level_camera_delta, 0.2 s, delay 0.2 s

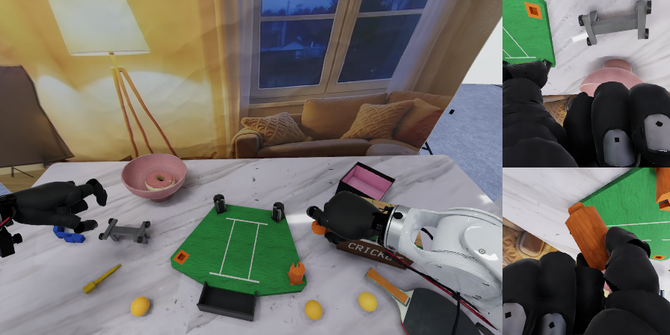R 157 457 283, -24 96 16, 36 24 -90, 29, tips -57 -110 191, -45 -149 201, -50 -116 104, -25 -109 113, -14 -106 107. L -346 410 286, 58 81 7, -17 4 99, 43, tips -28 112 211, -14 155 213, -23 116 122, -2 110 119, 11 106 111. Camera 619, -1 69 72, 100 2 0

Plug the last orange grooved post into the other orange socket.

R450512505494502512471t500500500 L501501499500500500503t500500500i500500500
